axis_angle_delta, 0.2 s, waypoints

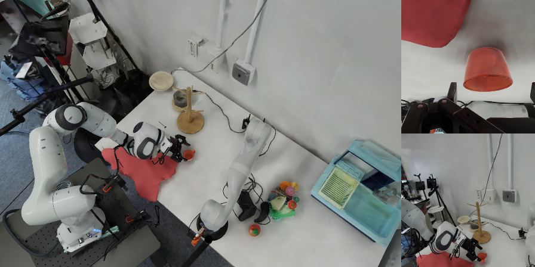R 595 -4 47, 47 -53 -71, 75 66 1, 88. Camera 256 -511 1484, 29 35 -89, 77 -64 1

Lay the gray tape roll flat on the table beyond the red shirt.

position: -1.7 4.6 3.8; rotation: 0.05 0.68 0.73 2.3; gripper: 7.9
